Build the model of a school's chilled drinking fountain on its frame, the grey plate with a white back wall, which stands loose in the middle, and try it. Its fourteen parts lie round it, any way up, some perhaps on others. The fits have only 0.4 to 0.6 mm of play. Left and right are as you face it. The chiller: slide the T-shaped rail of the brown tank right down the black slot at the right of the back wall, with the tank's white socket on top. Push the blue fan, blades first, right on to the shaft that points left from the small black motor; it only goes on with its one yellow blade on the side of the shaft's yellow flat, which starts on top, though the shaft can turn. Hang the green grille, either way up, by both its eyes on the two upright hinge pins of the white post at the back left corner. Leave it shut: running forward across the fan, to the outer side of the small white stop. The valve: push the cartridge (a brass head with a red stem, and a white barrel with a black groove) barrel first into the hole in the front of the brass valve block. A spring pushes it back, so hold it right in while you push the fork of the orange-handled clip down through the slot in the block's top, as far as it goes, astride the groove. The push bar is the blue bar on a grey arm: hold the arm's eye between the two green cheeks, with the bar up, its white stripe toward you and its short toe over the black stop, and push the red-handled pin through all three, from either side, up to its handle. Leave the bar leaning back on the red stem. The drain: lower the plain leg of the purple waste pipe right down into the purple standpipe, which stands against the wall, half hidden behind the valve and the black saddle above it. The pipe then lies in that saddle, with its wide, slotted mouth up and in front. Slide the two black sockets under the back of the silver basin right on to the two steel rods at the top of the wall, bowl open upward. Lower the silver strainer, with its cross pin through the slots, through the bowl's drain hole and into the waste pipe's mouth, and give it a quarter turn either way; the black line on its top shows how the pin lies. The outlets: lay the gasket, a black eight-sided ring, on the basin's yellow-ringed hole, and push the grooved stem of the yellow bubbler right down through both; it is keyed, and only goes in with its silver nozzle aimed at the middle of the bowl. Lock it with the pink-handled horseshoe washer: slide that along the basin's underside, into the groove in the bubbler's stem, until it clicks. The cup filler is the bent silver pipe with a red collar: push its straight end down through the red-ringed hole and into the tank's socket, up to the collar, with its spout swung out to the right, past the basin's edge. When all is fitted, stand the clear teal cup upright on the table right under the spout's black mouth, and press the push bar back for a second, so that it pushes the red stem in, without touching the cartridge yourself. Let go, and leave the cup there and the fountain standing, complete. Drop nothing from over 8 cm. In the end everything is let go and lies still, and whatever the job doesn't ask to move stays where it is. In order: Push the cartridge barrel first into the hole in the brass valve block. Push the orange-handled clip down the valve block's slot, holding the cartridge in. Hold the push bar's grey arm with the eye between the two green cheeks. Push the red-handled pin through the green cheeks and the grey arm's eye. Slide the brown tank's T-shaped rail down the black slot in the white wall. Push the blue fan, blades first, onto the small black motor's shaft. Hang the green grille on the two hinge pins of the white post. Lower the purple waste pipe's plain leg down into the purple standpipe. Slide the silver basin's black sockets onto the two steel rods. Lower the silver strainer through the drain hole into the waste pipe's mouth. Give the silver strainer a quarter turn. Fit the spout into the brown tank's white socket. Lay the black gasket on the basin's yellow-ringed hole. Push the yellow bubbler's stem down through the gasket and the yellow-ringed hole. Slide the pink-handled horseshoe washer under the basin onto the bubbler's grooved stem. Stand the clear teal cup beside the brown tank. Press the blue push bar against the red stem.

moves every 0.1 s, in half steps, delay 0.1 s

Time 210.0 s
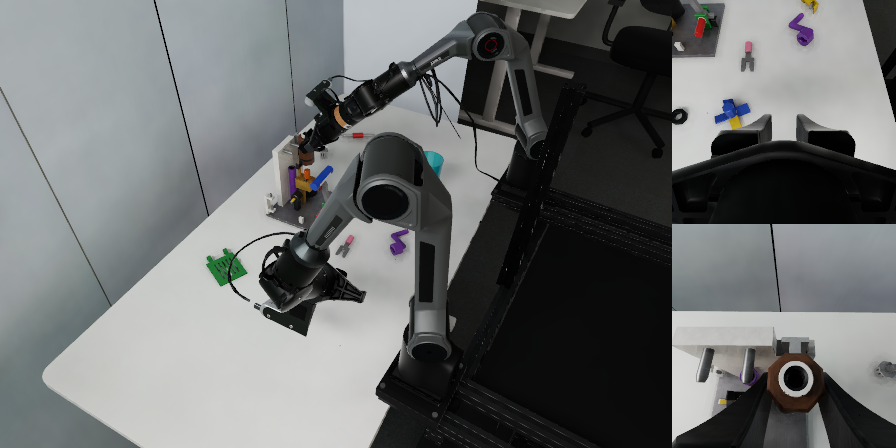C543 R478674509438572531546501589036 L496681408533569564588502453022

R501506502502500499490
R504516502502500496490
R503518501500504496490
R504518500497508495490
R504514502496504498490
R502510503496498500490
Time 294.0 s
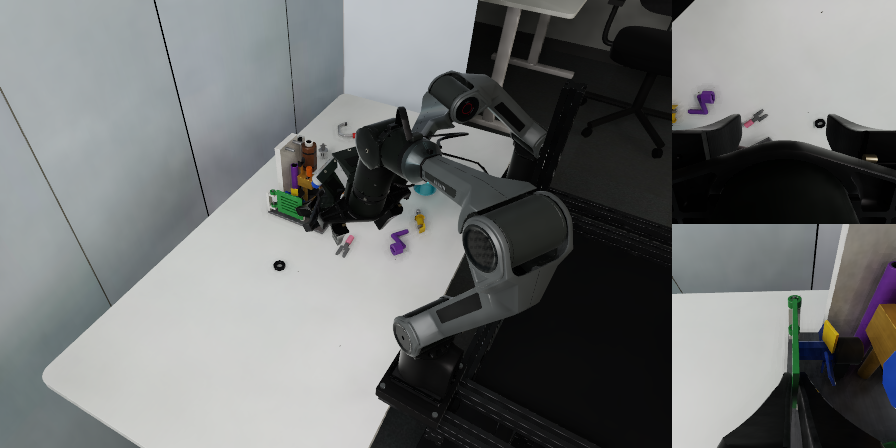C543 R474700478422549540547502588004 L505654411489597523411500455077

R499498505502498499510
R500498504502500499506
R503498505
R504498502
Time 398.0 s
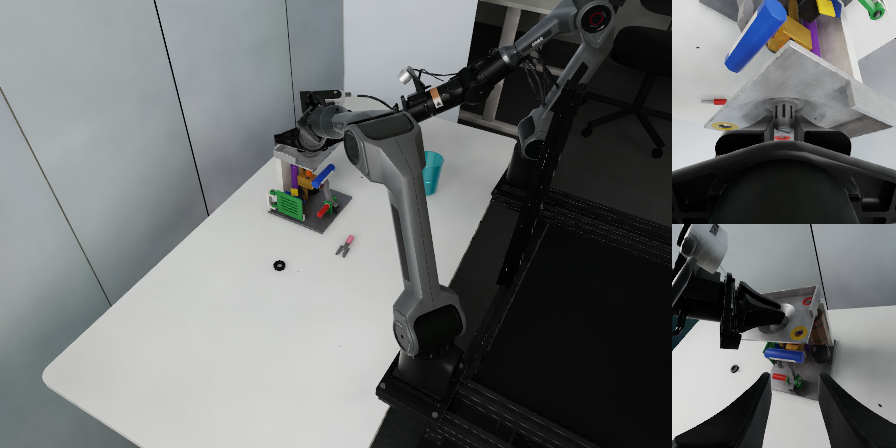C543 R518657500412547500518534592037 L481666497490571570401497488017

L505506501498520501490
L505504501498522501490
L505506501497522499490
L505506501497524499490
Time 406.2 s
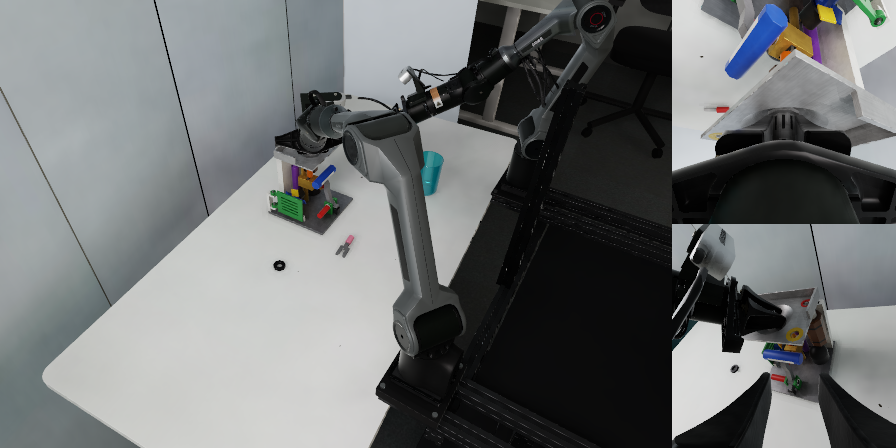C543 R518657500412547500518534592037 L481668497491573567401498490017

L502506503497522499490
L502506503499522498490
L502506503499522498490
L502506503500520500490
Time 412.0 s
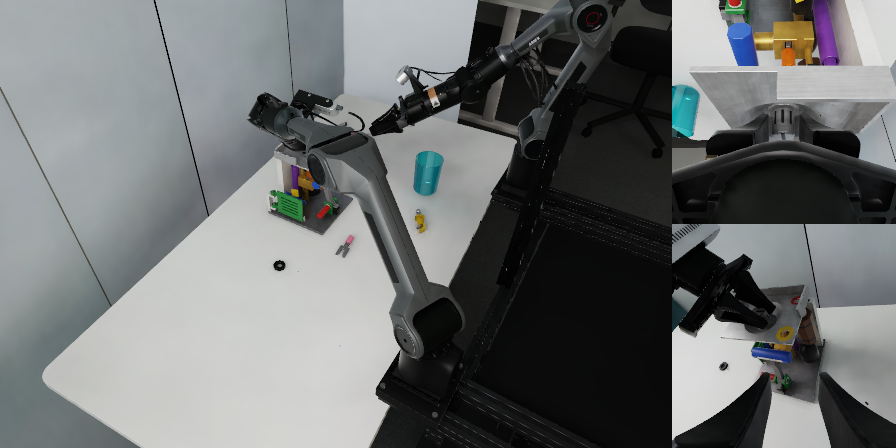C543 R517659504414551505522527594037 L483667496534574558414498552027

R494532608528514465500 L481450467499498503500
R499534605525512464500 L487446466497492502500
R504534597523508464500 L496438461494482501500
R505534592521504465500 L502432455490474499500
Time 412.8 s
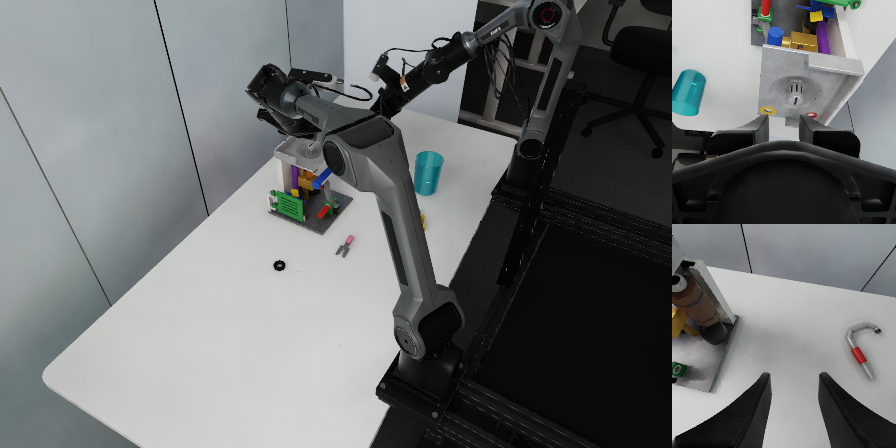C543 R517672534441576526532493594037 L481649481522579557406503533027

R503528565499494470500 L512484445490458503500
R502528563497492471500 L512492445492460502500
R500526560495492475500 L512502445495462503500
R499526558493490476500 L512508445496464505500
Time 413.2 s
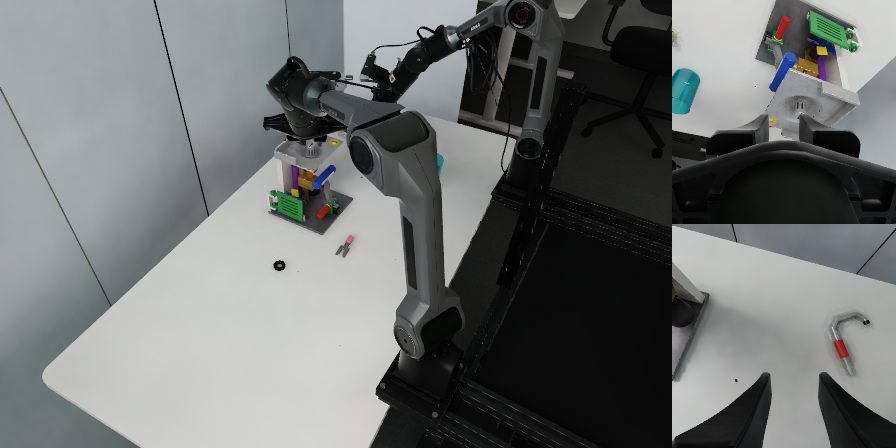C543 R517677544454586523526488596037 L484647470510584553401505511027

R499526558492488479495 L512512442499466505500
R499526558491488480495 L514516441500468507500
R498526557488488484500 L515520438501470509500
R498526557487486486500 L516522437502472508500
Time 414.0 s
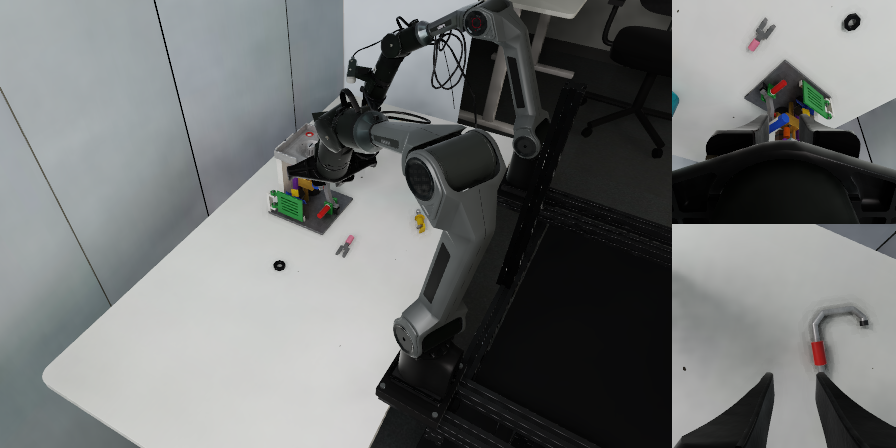C543 R516689562469595507509496600033 L493655445490587548403502477027

R504538551487484494500 L524528426507480508500
R506540545486486496500 L526530425510482508500
R505534532489490497500 L529530423510482508500
R502528520493492500500 L528532421511482507500
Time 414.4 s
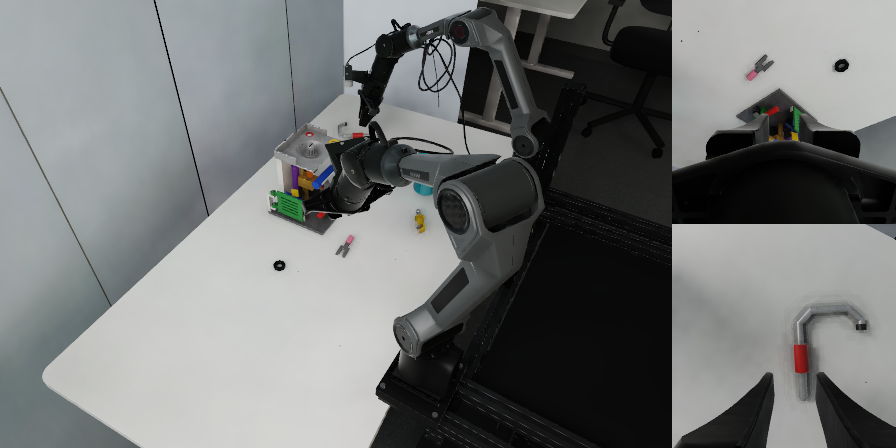C543 R516697570472596498500503600033 L498662430483586547406500466027

R501512509 L526530425510484506500
R499500505 L524528430512486505500
R500492507 L519520449512490505500
R500490507 L514512464510492506500
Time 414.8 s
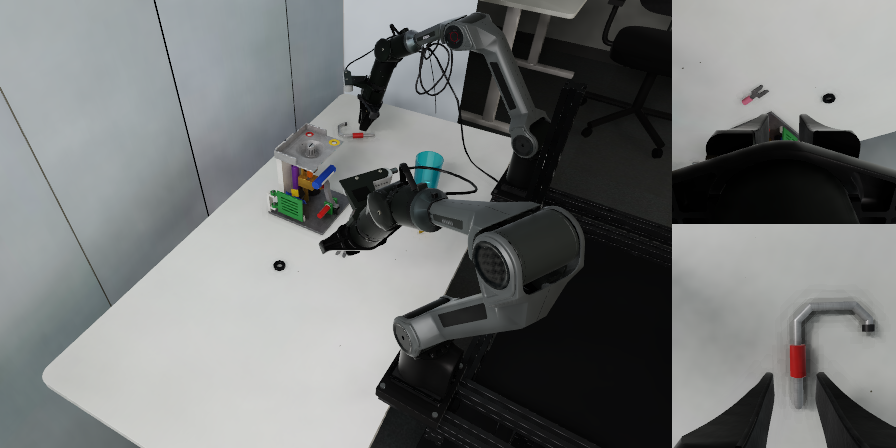C543 R516700571473596495497505600033 L504668415477585548410500456027

R501490506 L505502485507496505500
R501492506 L499494498507498505500
R501492506 L495492507506502506500
R501496502 L496492509505502504500
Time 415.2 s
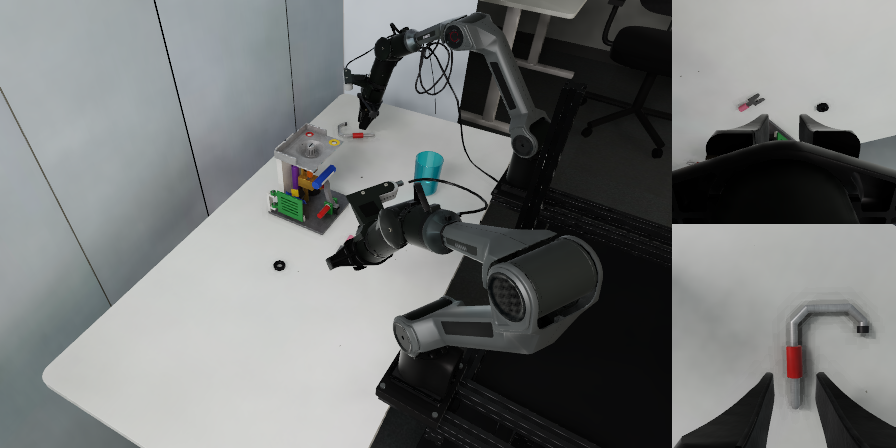C543 R516700572472596495497504600033 L505670411474584549412500453027

L497492511505502504500
L497492511505502504500
L496494509
L497496506
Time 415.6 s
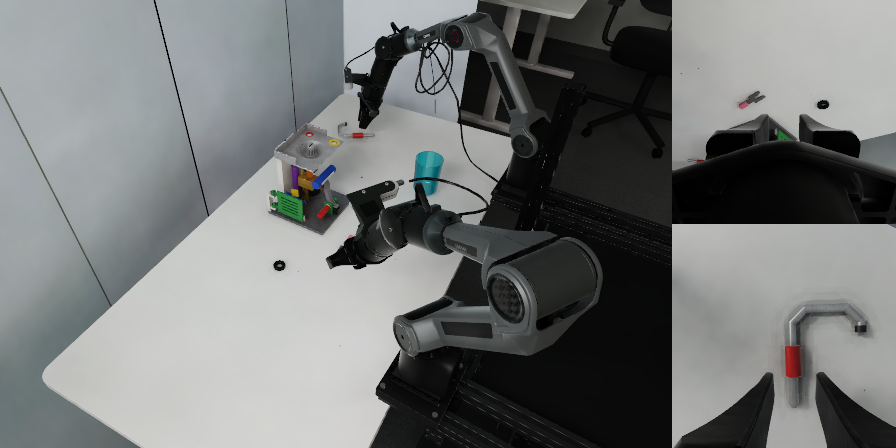C543 R516699572472596495498505600033 L505669412474583550411500454027

hold
hold
hold
hold
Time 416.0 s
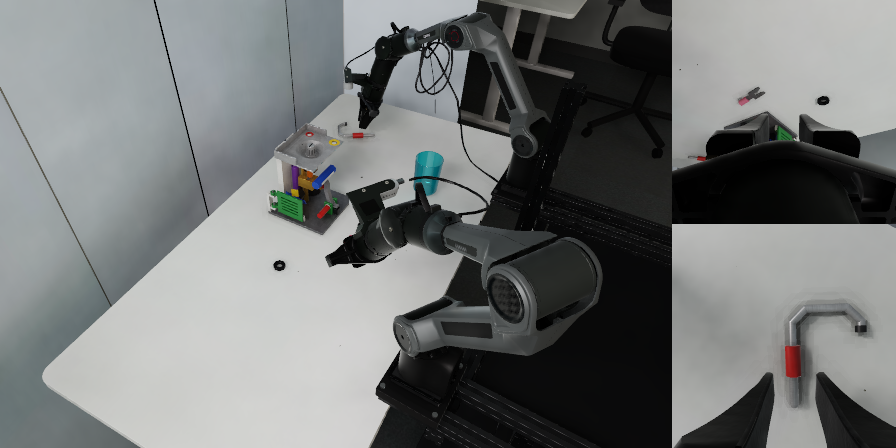C543 R516699572472596495498505600033 L505669412473582551411500454027

R497514499
R495528499
R495536499
R493532500
R493528500
R493524500
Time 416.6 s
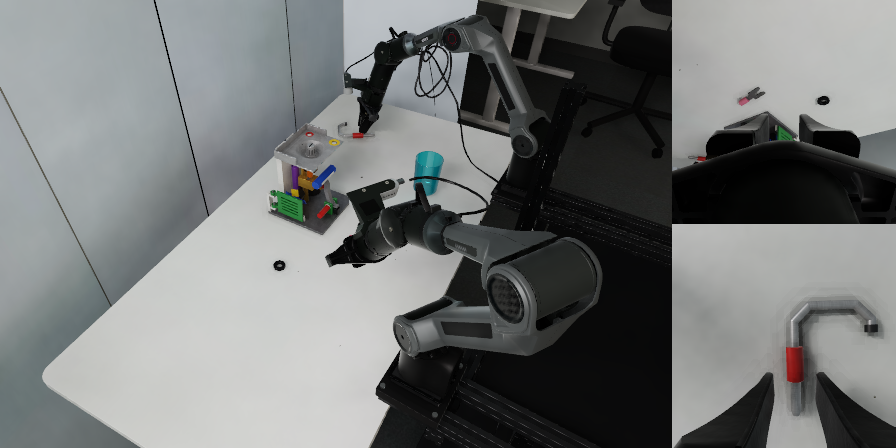C543 R516703572473596494498506600033 L505669412473582551411500454027

R492524502
R494522501
R493522500
R493522500
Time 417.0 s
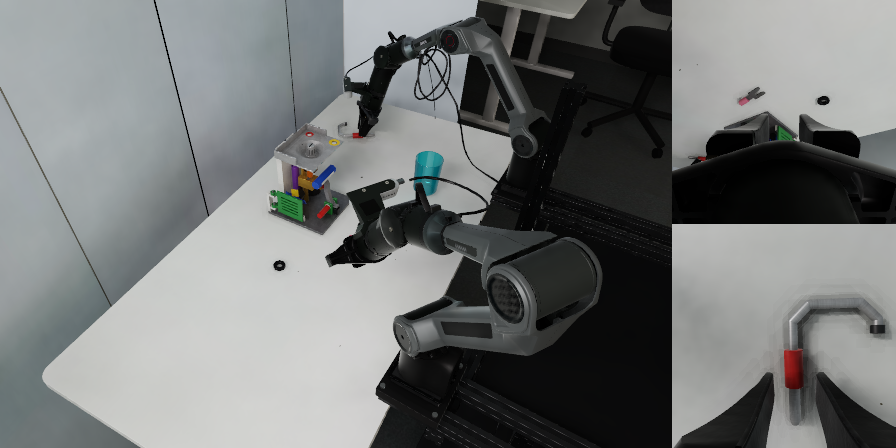C543 R516706572473596494498506600033 L505669412473582551411500454027

R493520500
R493514500
R495510499
R495508499500500500468
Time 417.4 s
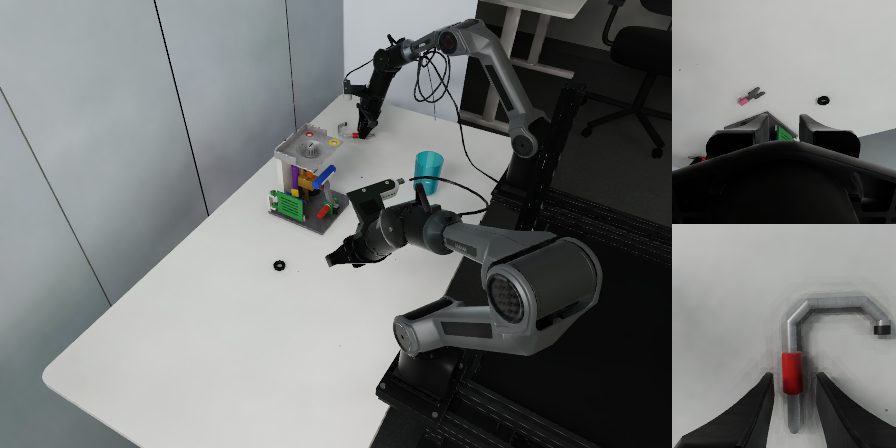C543 R515708572472596494498506600033 L505669412473582551411500454027

R495506499500500500468
R495506499502500499483
R495506499502500499486
R495504499500500500486
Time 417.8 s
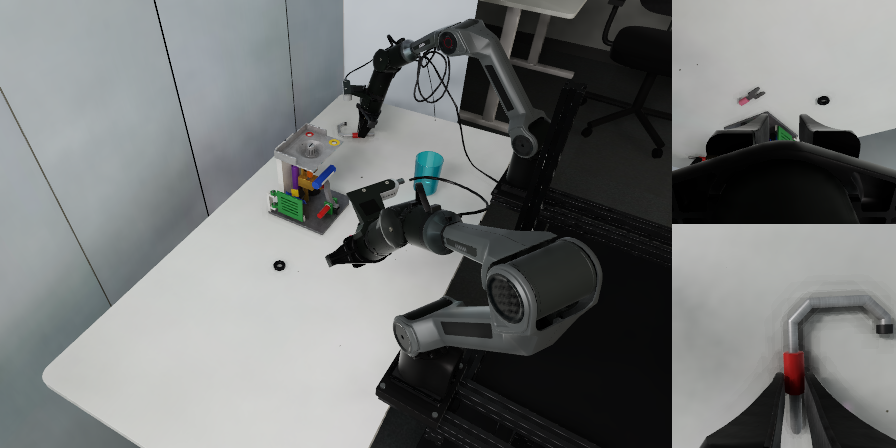C543 R515708572472596494498506600015 L505669412473582551411500454027

R497504499500500500486
R500504500
R502504499
R502504499
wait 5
R501480502 L491478517509494499500
R503458505 L483456535519486501500
R505426493503500501490 L474438562531480498500
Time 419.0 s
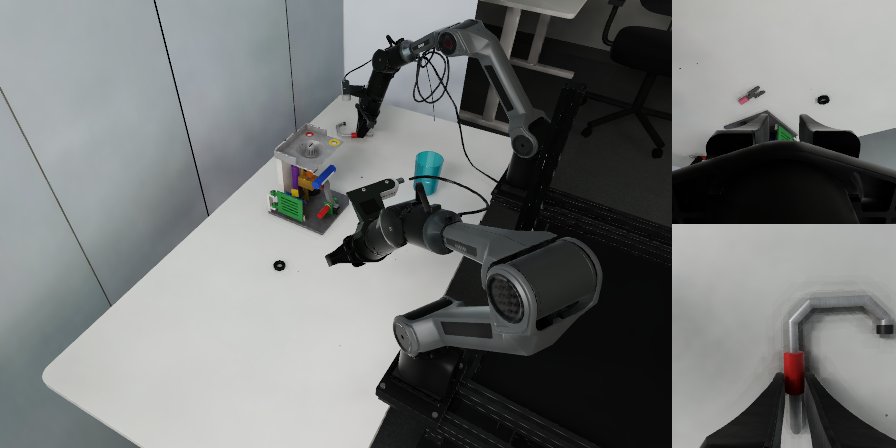C543 R514708572472596494498506600015 L504667413472581552412500453027

R503392482505500501490 L468430579538478498500
R499382459510502506490 L470444587540484497500
R498394437511502507490 L476458590539490496500
R500422421510504508490 L484474588535496493500
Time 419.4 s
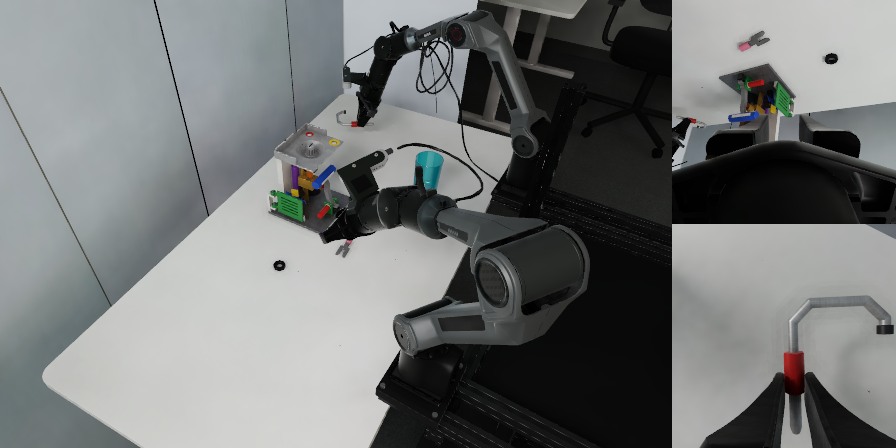C543 R514696568471596497499503600015 L500658425467569564417510445027

R496442421512504509490 L490484587533498492500
R498454425513504511490 L497494578530502492500
R498462425512504512490 L500500572529502490500
R501468426511504515490 L505504564527504487500
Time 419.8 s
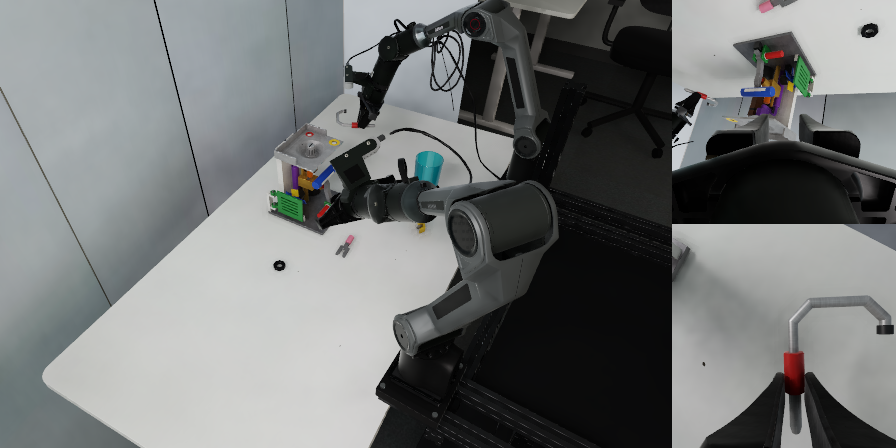C543 R514689553467595502501499600015 L498657438469560574417522448027

R502472425511504515490 L510510557525506488500
R504476424512504516490 L514516552524506486500
R504478424510504517490 L513522546523506484500
R507482424508504518490 L518526538523506480500
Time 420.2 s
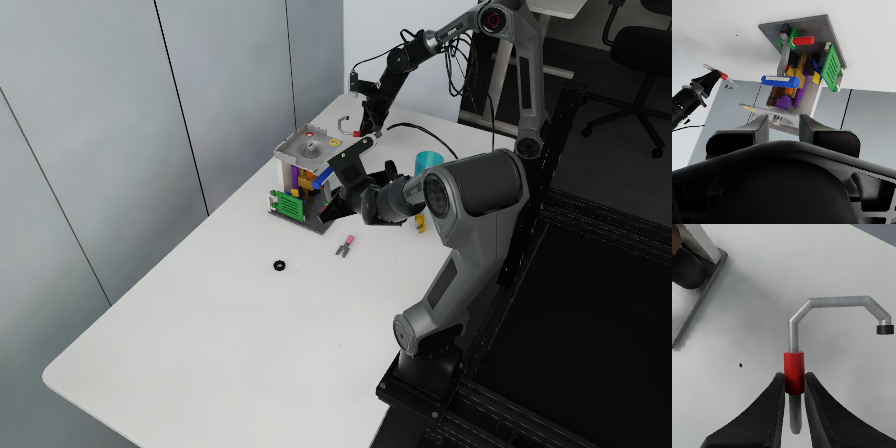C543 R515687541463593506503495600015 L500659447475552582417532455027

R508482423507502519490 L522528534521506476500
R510484422507502519490 L524526525522506473500
R510484422505502520490 L524526521522506471500
R510484422504502523490 L524522514520506467500
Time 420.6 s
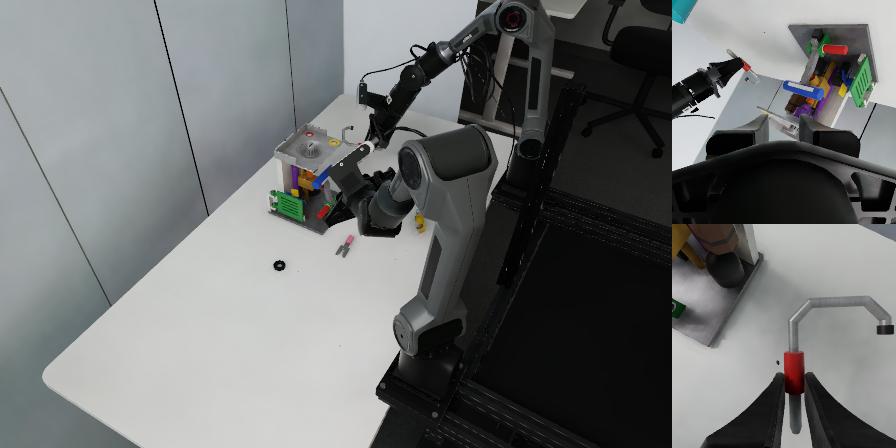C543 R517688525455589509505492600015 L504664454486542589420549464027

R511484424502500524490 L524516509519506466500
R512482426500498523490 L519512505515504470500
R511482428500498523490 L514508504511502475500
R509480432498498524490 L507506500505500485500
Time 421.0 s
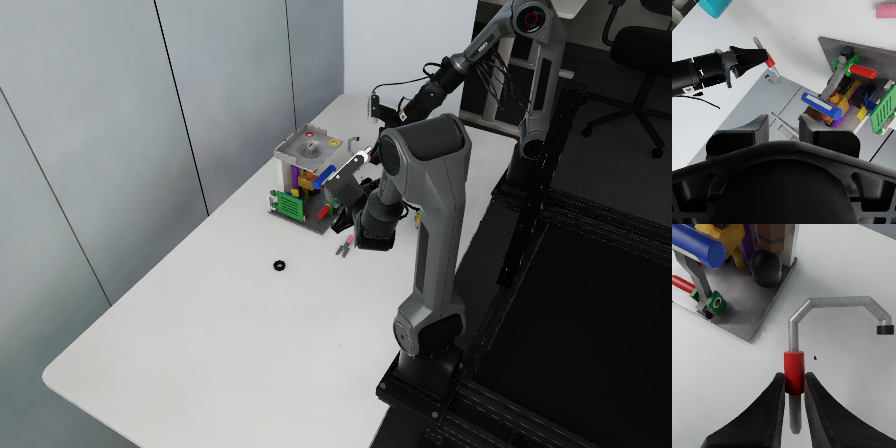C543 R520688512447584510505492600015 L509666457496534594429565473027

R508480435495498524490 L501506497502498492500
R508478438493498523490 L497506495
R506478439491498524490 L497506495
R506476434491494524490 L497506495
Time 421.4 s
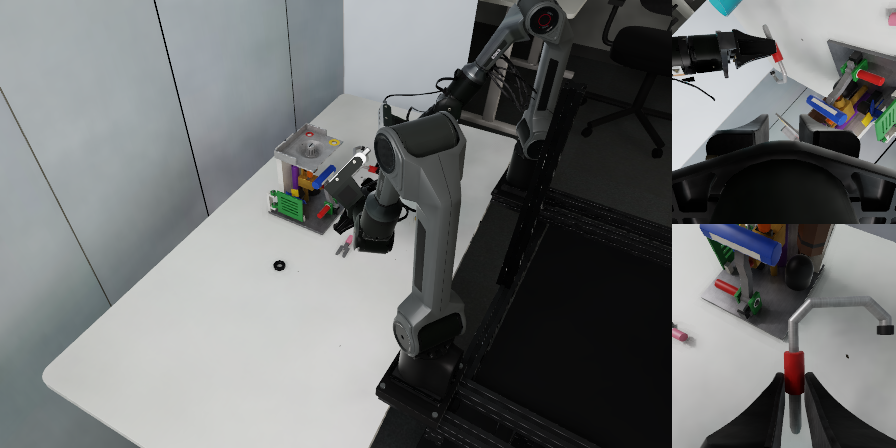C543 R523688500439579506504495600015 L509666457497532595431568475027

R504474431490492527490 L497506495
R502468425488490528490 L497506495
R501466418484488528490 L496504498
R491458406480484530490
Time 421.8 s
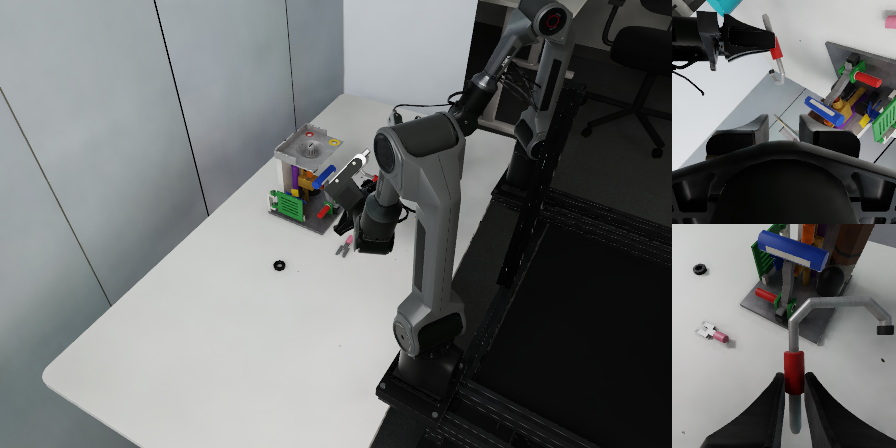C543 R524687488430572499501501600015 L509666457497533594432568474027

R485452395477480532490
R470448397477476532490
R462450407480476530490
R456456433486480524490
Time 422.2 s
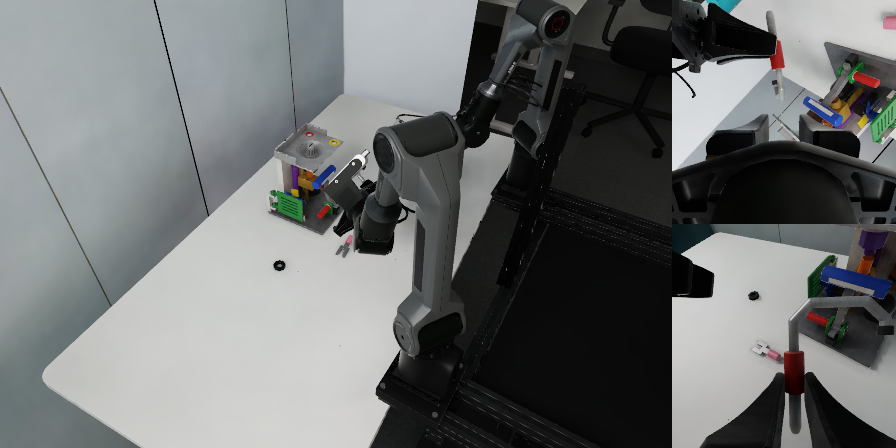C543 R522682472421560484489512599015 L509667457497533594432569474027

R452456454492486521490
R464464475495492515490
R479474487497494511490
R487480494500496507490
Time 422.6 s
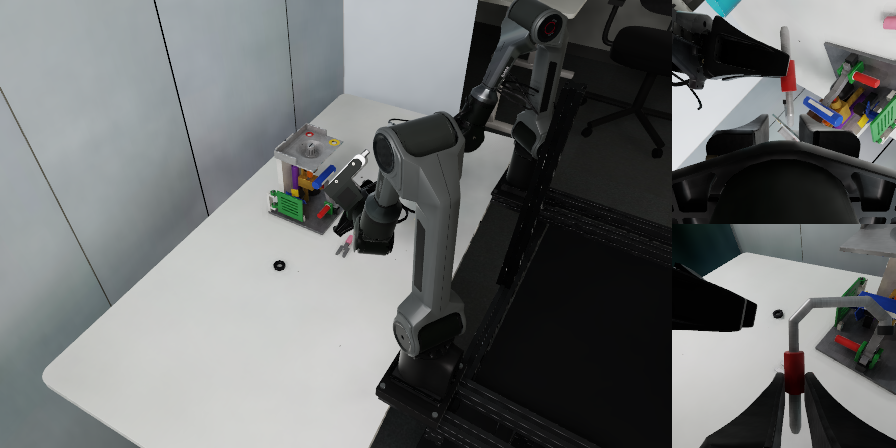C543 R517678466419553476482516597015 L509667457497533594432569474027

R491482496500498507490
R490482499500498507490
R490482499500500507490
R492484498
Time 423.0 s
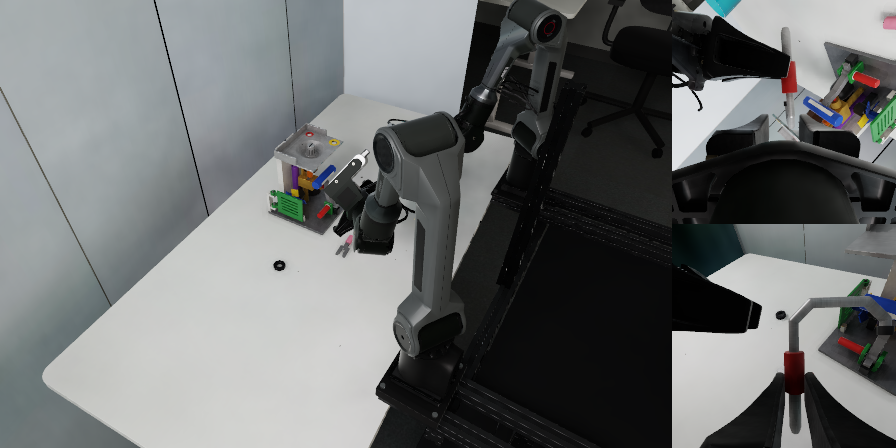C543 R516678465418552475480516597015 L509667457497533594432569474027

R493486500
R497490502
R497492502
R498496501
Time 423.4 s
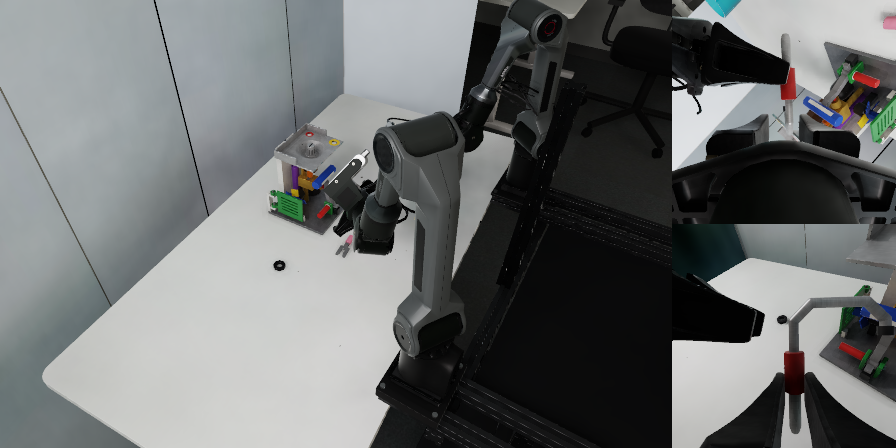C543 R516677465418551474480516597015 L509667457497533594432569474027

hold
hold
hold
L498504513501502497500
L497510523502502496500
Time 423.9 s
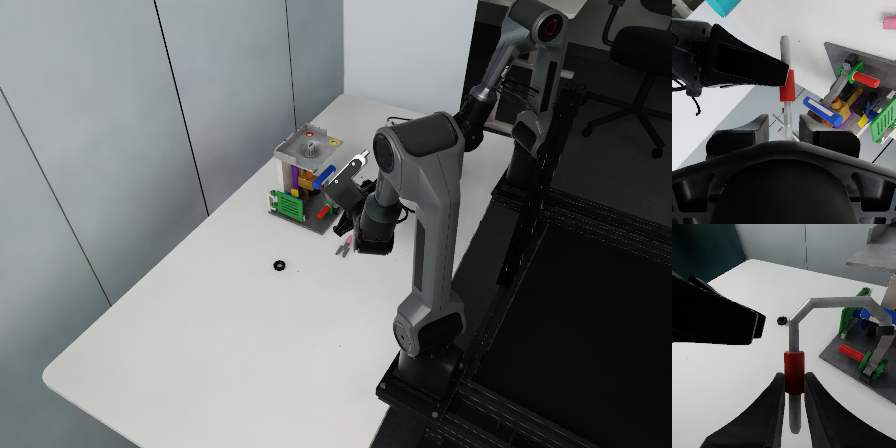C543 R515676465417550474479515597015 L509667457497533594432569473027

L496510528502504496500
L500504523
L502500520
L506500518
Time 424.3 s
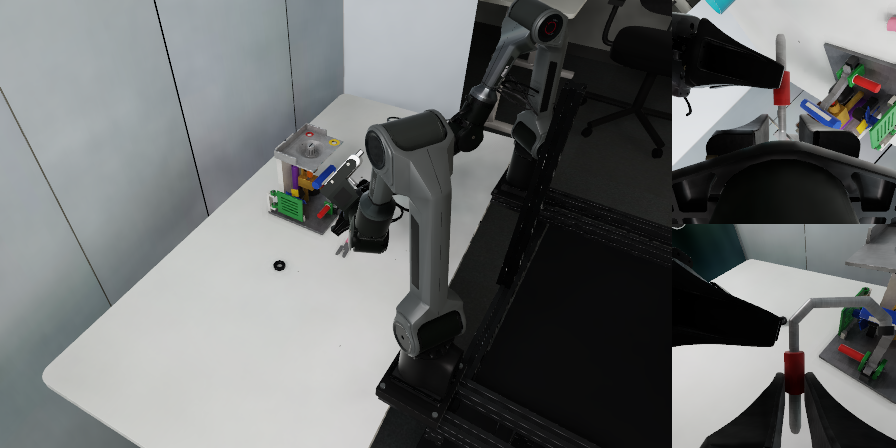C543 R515676465417550475480515597015 L508669460497533594434571474027

L505502520
L507502517
L506502518
L504502519
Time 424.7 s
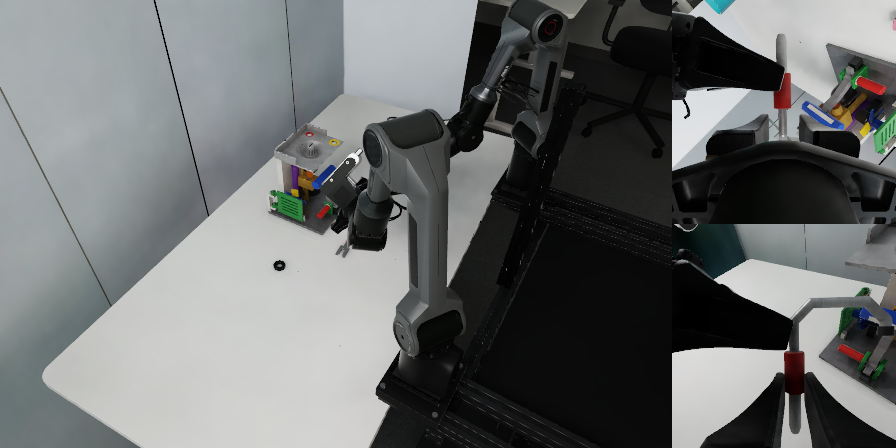C543 R515676465417550475480515597015 L508670462498533594434571474027

L503500517
L503500512
L504500507
L502500503500500500474
